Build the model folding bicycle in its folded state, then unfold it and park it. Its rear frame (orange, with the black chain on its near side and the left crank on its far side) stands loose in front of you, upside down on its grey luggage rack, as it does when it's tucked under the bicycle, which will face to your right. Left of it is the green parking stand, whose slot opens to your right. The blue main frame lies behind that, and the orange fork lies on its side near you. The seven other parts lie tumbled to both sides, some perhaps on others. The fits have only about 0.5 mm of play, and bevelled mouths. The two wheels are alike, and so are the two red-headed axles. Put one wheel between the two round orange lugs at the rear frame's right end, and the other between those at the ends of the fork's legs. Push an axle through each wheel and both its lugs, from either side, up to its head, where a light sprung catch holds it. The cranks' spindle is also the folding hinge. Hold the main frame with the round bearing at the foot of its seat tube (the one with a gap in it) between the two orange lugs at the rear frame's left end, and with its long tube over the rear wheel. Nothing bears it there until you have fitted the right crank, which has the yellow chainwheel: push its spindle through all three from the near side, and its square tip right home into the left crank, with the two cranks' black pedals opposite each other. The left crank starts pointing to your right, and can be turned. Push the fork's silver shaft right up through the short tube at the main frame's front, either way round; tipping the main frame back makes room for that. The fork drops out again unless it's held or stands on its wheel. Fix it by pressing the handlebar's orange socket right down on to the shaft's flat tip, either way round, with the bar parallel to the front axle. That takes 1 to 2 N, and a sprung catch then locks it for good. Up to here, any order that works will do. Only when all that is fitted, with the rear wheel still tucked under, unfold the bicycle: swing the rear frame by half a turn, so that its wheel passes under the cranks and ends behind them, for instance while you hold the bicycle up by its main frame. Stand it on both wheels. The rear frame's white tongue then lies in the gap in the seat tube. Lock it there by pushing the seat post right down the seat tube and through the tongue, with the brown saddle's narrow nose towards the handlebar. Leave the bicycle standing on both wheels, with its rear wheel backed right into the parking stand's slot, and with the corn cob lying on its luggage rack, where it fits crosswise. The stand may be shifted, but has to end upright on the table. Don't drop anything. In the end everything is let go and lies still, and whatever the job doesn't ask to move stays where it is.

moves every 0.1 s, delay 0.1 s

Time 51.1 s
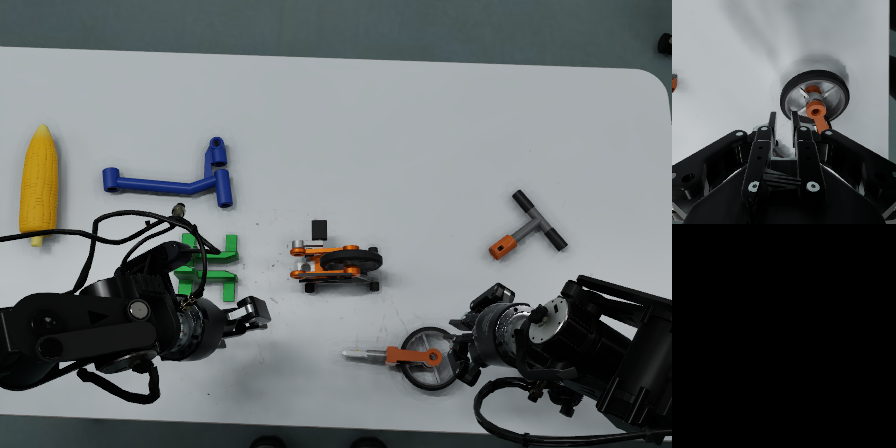C573 R541748286469593517546499589019e597645249 L466744285532594513588465533063e402644261

L463500510499501506517
L462502508498501506511
L462503508498501505500
L461504508498501505500e500489497
L461504507498501506500e502488499
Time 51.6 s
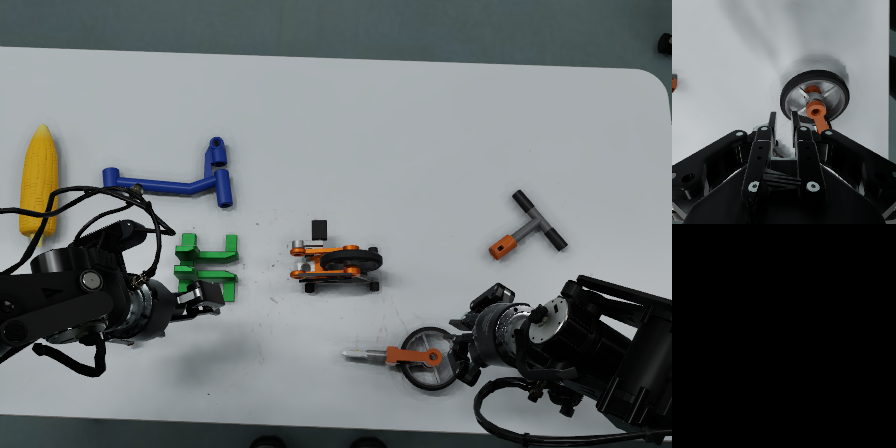C573 R541748286469593517546499589019e597645249 L448745289525597508592474531080e399639257

L464502510499502506506
L464504509498503505506
L462506507497502505500
L462507506497501506500
L463508505497502507500e505501504
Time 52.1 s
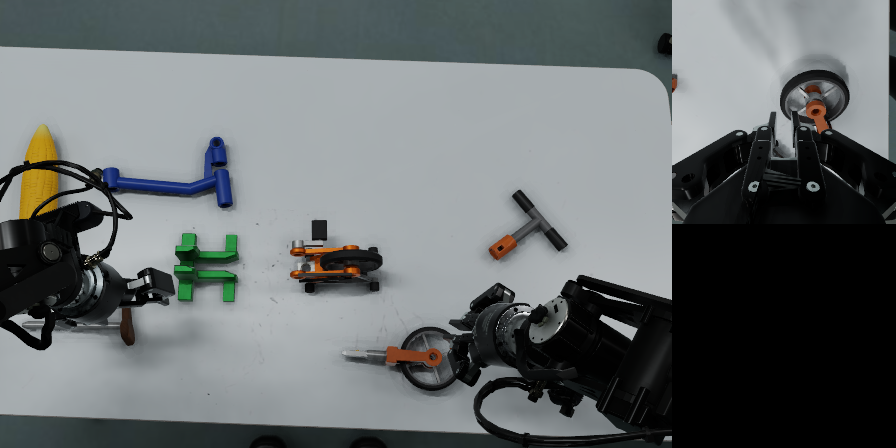C573 R541748286469593517546499589019e597645249 L430746293516599503595484527085e399637257

L466508505497502506500e506502506
L480504505498502504500
L484505504498502503500
L483507501498502504500
L482508501498501504500
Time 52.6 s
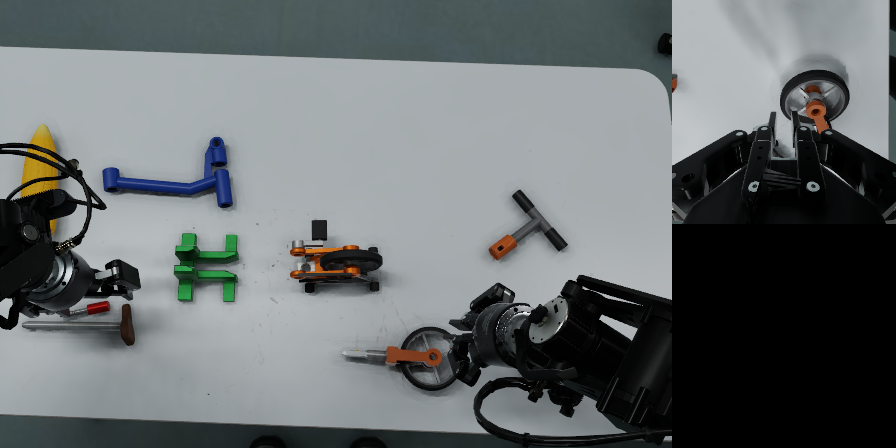C573 R541748286469593517546499589019e597645249 L417749296508600499597493525085e400638258

L486506500498501503500
L489505500498501503500
L491505500498501502500
L492504500499501502500
L491504500499501502500
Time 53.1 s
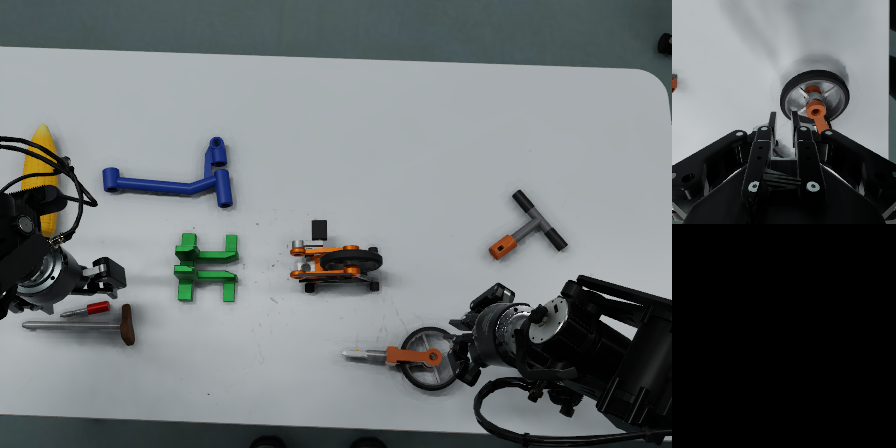C573 R541748286469593517546499589019e597645249 L412751297504600496597497523085e401640260

L492504500498501502500
L492504500
L495503499
L497502498
L499502498
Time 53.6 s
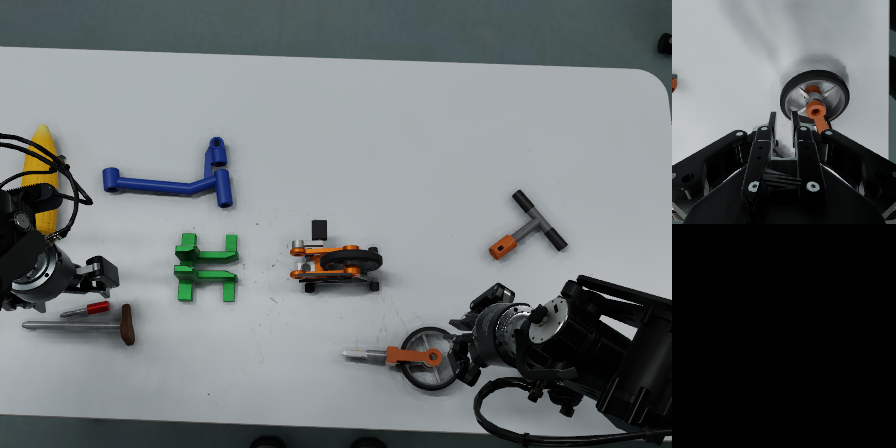C573 R541748286469593517546499589019e597645249 L409752297502600495597499523085e402642260

L499502499
L498501499
L498501499
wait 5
L500508499
L500514499500501501500
L501515498
L502512499
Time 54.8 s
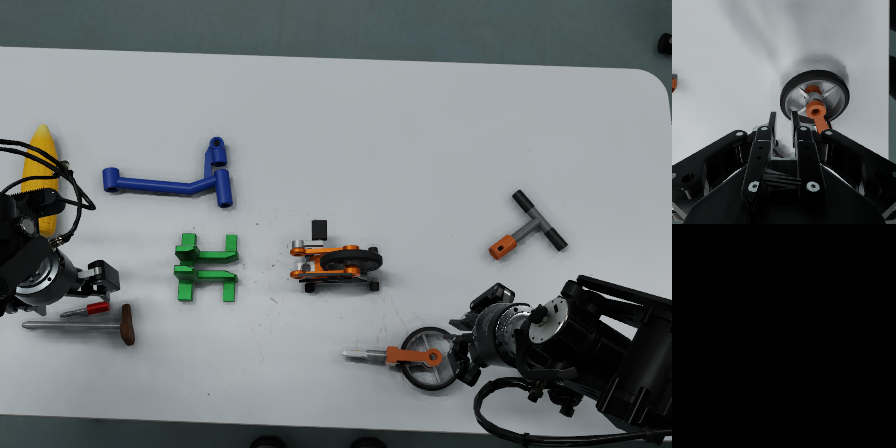C573 R541748286469593517546499589019e597645249 L408755297501600494598501522085e402644261

L501509500
L501508500
L501507500
L501507500
L501507500
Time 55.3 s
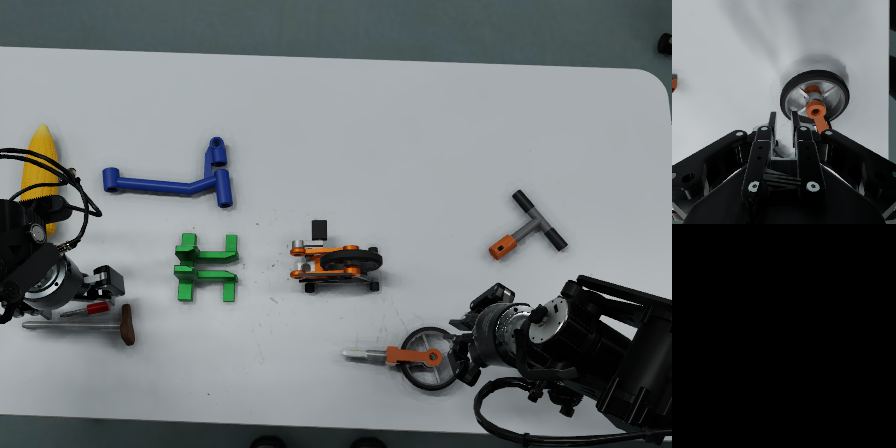C573 R541748286469593517546499589019e597645249 L408760296500600494598501522085e403648262

L501505500
L501503501
L501501502500499500470
L501500501500500500470
L501500500500500500480
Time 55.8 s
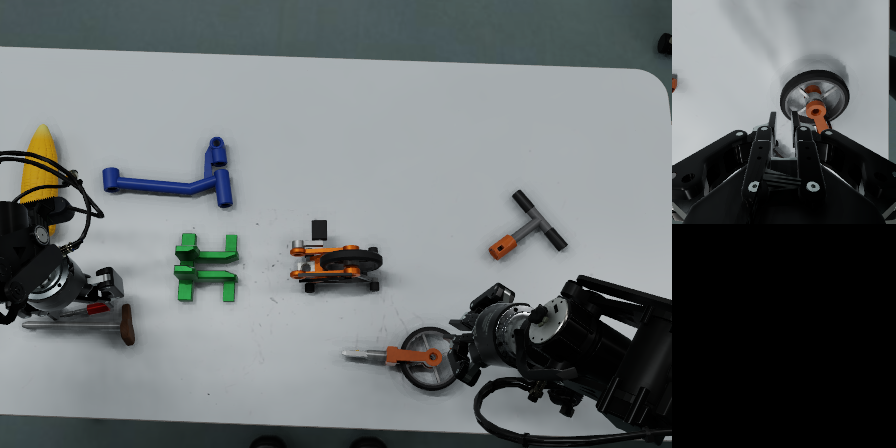C573 R541748286469593517546499589019e597645249 L408762296500600494598501522073e404649262

L500500500500500500487
L500500500500500500487
L501500500500500500487
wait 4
L500486503500504499490
L499473506500507499490
L495479514502512500490
L494493517502516500490
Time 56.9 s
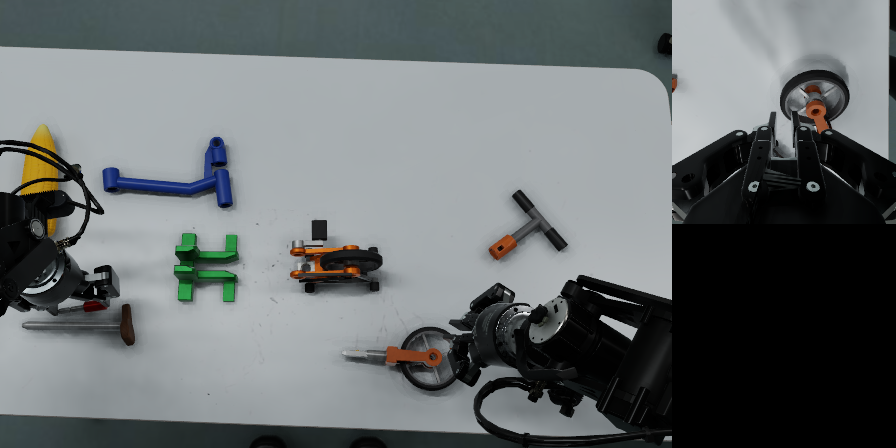C573 R541748286469593517546499589019e597645249 L409756298500600493599500513069e404646262

L495501516500516500490
L496504514500517500490
L497504514500517500490
L497503513500515499490
L497502509500509500490e514504507
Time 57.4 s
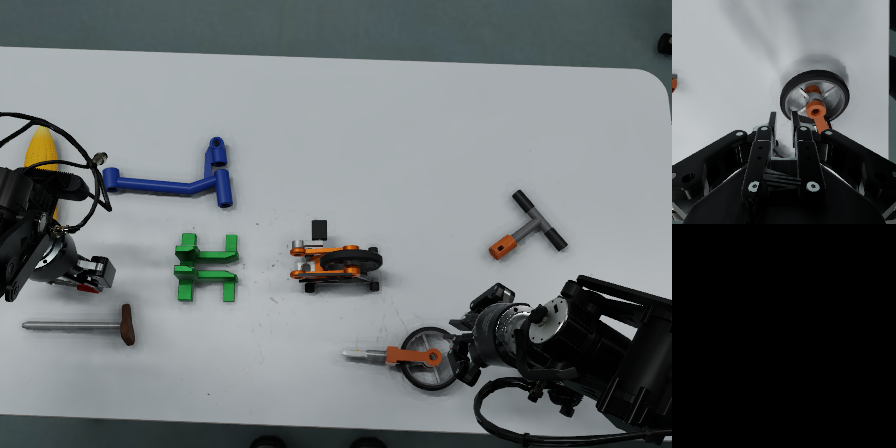C573 R541748286469593517546499589019e597645249 L407756306499600495598500482069e407650264

L497505505500505500490e513504507
L501505506501505500490
L499506505500504501490
L498508502499503501490
L498507503500503500490
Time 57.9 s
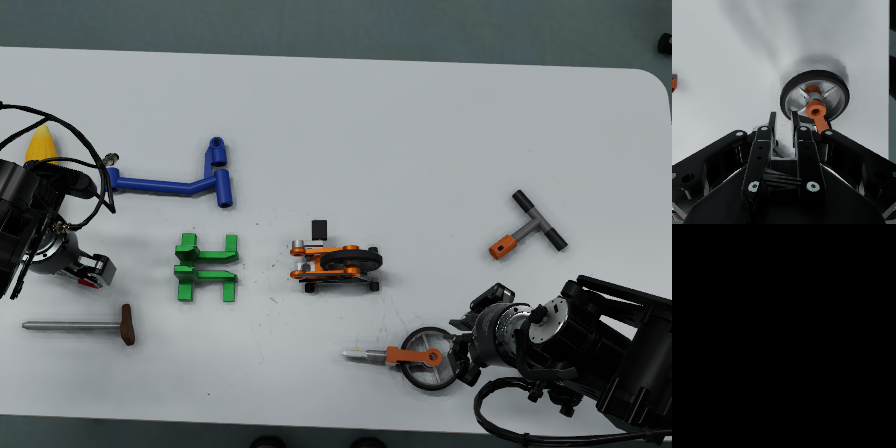C573 R541748286469593517546499589019e597645249 L406759309499600495596500472069e412653266

L499507501
L498506500
L498504499
L498501500
hold
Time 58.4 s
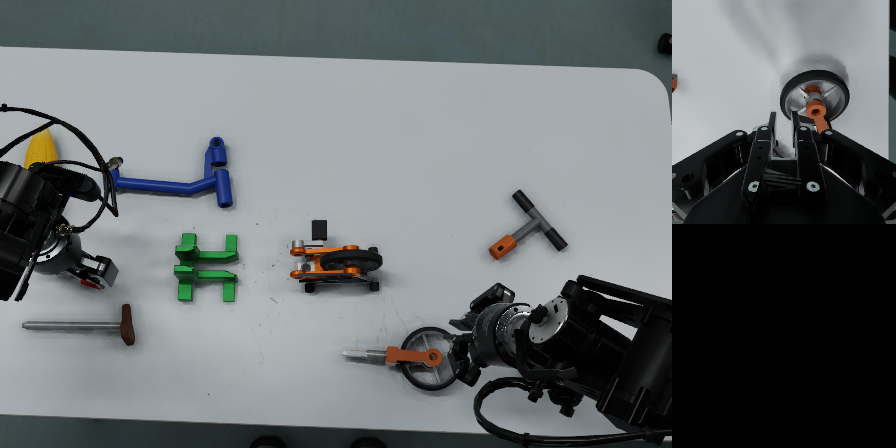C573 R541748286469593517546499589019e597645249 L406761309499600495595499470069e413657266

hold
hold
hold
hold
L499500500500500501514
L500500500500500501512
